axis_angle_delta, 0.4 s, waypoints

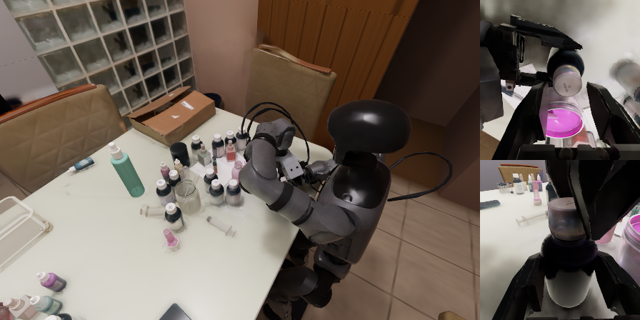R 208 0 48, 62 77 -15, 78 -63 -1, 48. L 210 -6 102, 2 0 -100, 41 91 1, 40. Camera 22 442 654, 41 -57 -72, -81 -59 0

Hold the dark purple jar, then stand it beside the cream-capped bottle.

right position: 0.2 -0.1 0.0; rotation: -0.30 0.45 -0.84 0.6; gripper: 0.5
left position: -0.3 0.1 -0.5; rotation: -0.01 0.03 1.00 58.7; gripper: 4.0
